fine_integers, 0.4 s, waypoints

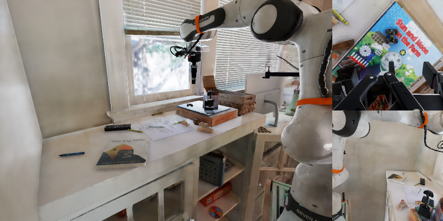R 550 -379 220, 5 -12 -99, 42 -90 13, 47. Camera 136 528 332, 54 -79 -29, -83 -56 -2
55028,-37876,22017,29457,6474,404,4658

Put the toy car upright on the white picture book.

57933,-37041,16317,30216,6644,-2567,5151
